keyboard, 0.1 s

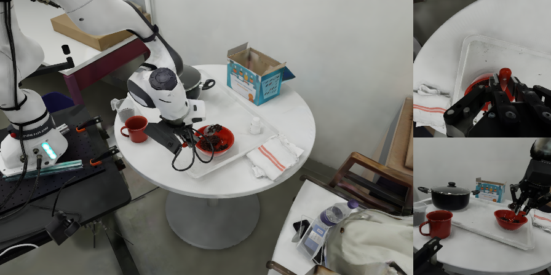R -65 722 739, 13 95 28, -76 -9 65, 17. Camera 855, 0 69 73, 100 0 0

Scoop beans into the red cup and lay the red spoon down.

> x17
